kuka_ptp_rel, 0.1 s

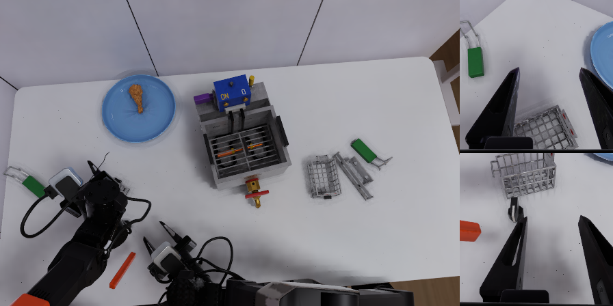R joints 79 130 -69 -43 -40 11, 208 186 84, 75 60 -28, 62 -78 -2, 44. L joints -24 87 -39 -14 50 -31, 348 329 148, 75 50 -43, 56 -83 1, 54. Camera 168 20 837, 27 -3 -96, -10 -100 0

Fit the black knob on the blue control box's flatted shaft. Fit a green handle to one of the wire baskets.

R: PTP_REL {A1 0.04, A2 2.66, A3 -3.78, A4 0.45, A5 0.68, A6 -1.08}
R: GRIP(45.0)
L: PTP_REL {A1 5.27, A2 2.93, A3 5.29, A4 -9.76, A5 -2.78, A6 2.25}
L: GRIP(55.1)
